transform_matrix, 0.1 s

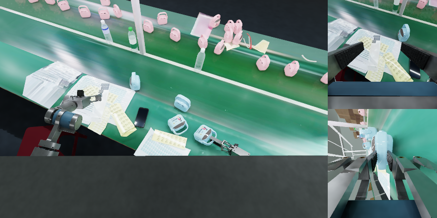R 355 -302 68, 63 69 -35, -23 -26 -94, 23. L 563 409 262, 72 2 -69, 3 -100 -1, 93. Base. Camera 55 0 1010, 48 0 -88, 0 -100 0
right matrix: 0.737 -0.234 0.634 0.355 -0.676 -0.263 0.688 -0.302 0.005 -0.936 -0.352 0.068; gripper: 0.023
left matrix: 0.690 0.026 0.724 0.563 0.012 -1.000 0.024 0.409 0.724 -0.007 -0.690 0.262; gripper: 0.093
base: 0.000 0.000 0.000

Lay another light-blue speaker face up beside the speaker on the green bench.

right matrix: 0.737 -0.234 0.634 0.354 -0.676 -0.263 0.688 -0.303 0.005 -0.936 -0.352 0.068; gripper: 0.062
left matrix: 0.691 0.025 0.723 0.563 0.012 -1.000 0.024 0.409 0.723 -0.008 -0.691 0.262
